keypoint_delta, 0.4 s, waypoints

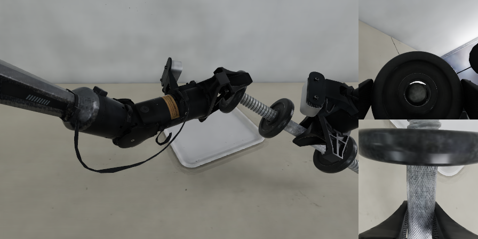R 256 321 309, -32 89 32, 39 -19 90, 24. L 102 240 358, 87 5 48, 30 -85 -44, 94. Camera 446, -1 66 75, 100 2 0

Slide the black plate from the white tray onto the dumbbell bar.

R498500500508496519488505476 L521506502500553486525483452
